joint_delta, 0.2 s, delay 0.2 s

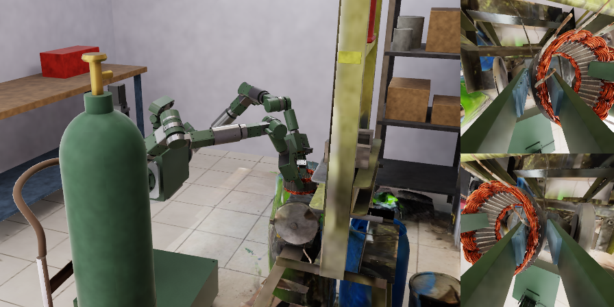R joints 41 84 -36 -55 143 63 29, 701 -111 881, 36 34 -87, 19 -94 -29, 24. L joints -47 93 32 -60 -144 61 -43, 700 0 879, 36 -34 -87, -19 -94 29, 24. Torso joints 335. Base. Head 0 26. Camera 946 -1753 1594, -28 90 -34, 95 30 0

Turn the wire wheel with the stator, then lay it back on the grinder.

R481489492486491476490476 L521513510501506476496476 B500500497
